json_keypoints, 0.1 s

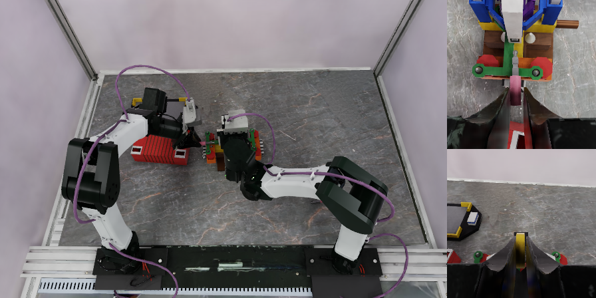R 358 7 203, 100 6 0, 6 -100 2, 9. L 352 116 105, 10 -85 -53, -99 -12 1, 11. Camera -172 6 956, 50 3 -86, 1 -100 -3
{"right": {"points": [238.1, -0.4, 203.3, 356.9, 21.6, 202.4, 358.7, -7.4, 203.0]}, "left": {"points": [340.5, 217.5, 168.4, 336.7, 114.3, 105.4, 367.9, 118.0, 105.2]}}

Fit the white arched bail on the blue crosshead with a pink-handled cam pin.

{"right": {"points": [240.0, -2.3, 207.0, 359.1, 17.7, 206.4, 360.6, -9.3, 206.9]}, "left": {"points": [343.6, 210.0, 170.2, 345.1, 107.4, 107.2, 365.0, 109.6, 107.3]}}
